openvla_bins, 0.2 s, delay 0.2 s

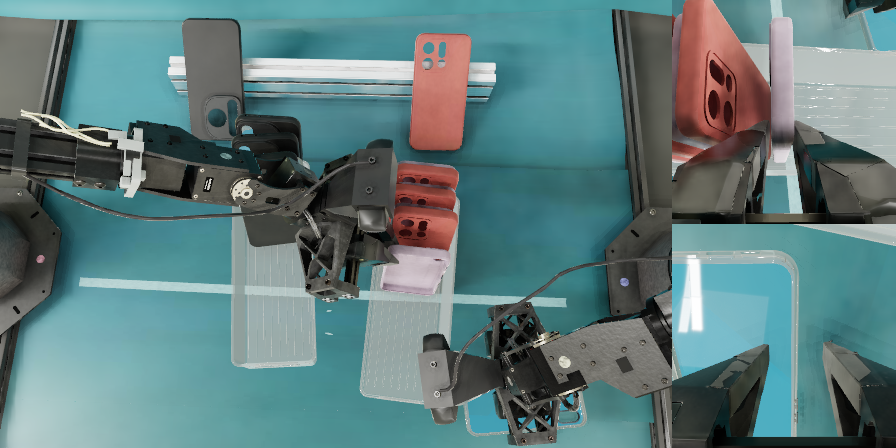R 210 184 741, 3 28 96, -9 -96 28, 29. L 60 31 674, 71 37 59, -13 90 -41, 11. Camera 790, -2 -28 -96

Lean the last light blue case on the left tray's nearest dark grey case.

128 129 130 128 128 128 106 128 128 128 128 128 128 0
